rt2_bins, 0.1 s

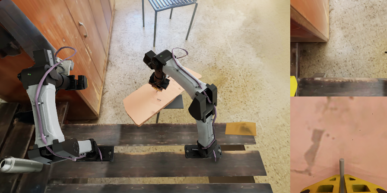R 313 -61 15, 0 1 -100, -52 -86 -1, 3. L 269 346 148, 45 -1 -89, 2 -100 2, 94. Camera -123 12 749, 47 0 -88, -2 -100 -1

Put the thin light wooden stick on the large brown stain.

0 128 128 129 128 128 128 255 128 128 128 128 128 128 0
